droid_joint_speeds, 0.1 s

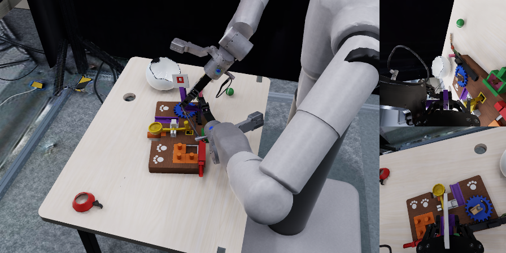R joints 57 29 -97 -108 115 -11 -66, 396 -22 155, 55 16 -82, -6 -97 -23, 31. L joints -38 49 95 -98 41 3 16, 341 -11 142, 44 -85 -31, -20 24 -95, 9. Camera 167 853 984, 17 -67 -72, -97 -24 0

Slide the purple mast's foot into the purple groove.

[0.00, 0.00, 0.00, 0.00, 0.00, 0.00, 0.00, 0.55, 0.00, 0.00, 0.00, 0.00, 0.00, 0.00, 0.00, 1.00]
